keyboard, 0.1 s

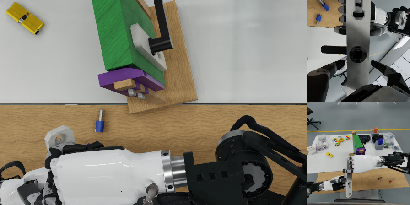R -239 527 -52, -73 65 20, -66 -61 -43, 48, tips -3 102 205, -4 170 213, -13 120 143, -34 125 144, -52 130 146. L -248 565 -88, 71 -70 -6, 66 63 42, 38, tips 11 106 207, 12 164 212, 20 119 144, 41 125 145, 59 131 146. Camera 859, -21 97 8, 98 21 0

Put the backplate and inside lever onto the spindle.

R> d1 r1 s1 z8 L> x38
